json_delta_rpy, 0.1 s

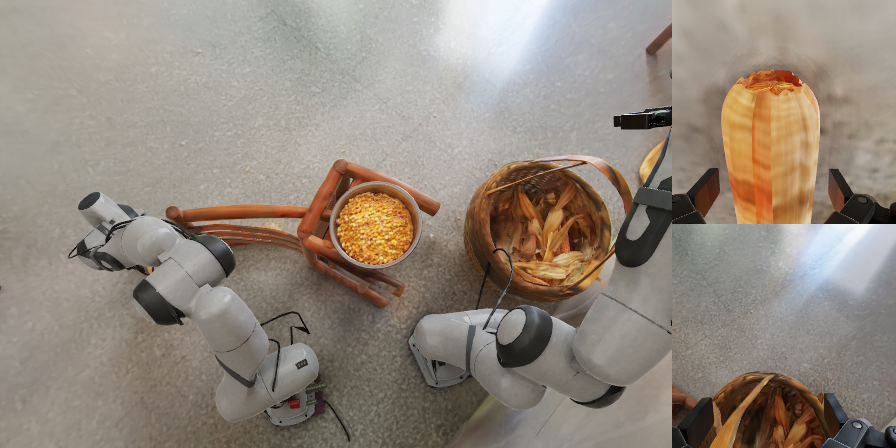R 342 -613 675, 49 -1 -87, -3 -100 0, 88. L 439 608 25, -35 -11 -93, 31 -95 -1, 88. Camera 49 72 1412, 27 -6 -96, -22 -98 0

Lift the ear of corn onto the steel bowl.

{"left": {"position": {"x": -0.1, "y": 0.1, "z": -0.3}, "grip": 0.95}}
